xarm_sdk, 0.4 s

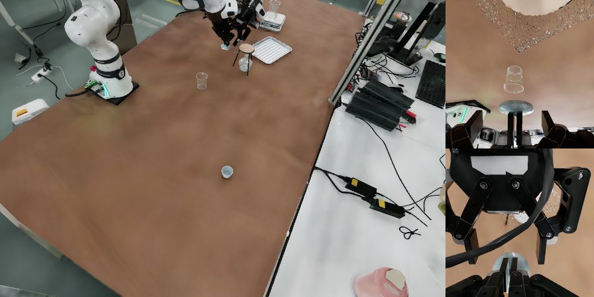R 389 -131 204, 12 40 -91, 96 -28 0, 7. L 390 -115 205, -20 -69 -70, 96 -28 -1, 76. Camera 858 -1137 869, -22 53 -82, 88 47 7
right.set_servo_cartesian([388.9, -130.9, 203.8, -179.9, -24.7, 73.6])
right.set_gripper_position(66)
left.set_servo_cartesian([390.3, -115.1, 204.8, -179.3, 45.7, 74.3])
left.set_gripper_position(733)

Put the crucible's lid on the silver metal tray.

right.set_servo_cartesian([388.8, -131.0, 203.5, -179.9, -24.7, 73.7])
right.set_gripper_position(0)
left.set_servo_cartesian([389.5, -128.0, 195.4, -179.6, 46.1, 74.0])
left.set_gripper_position(730)
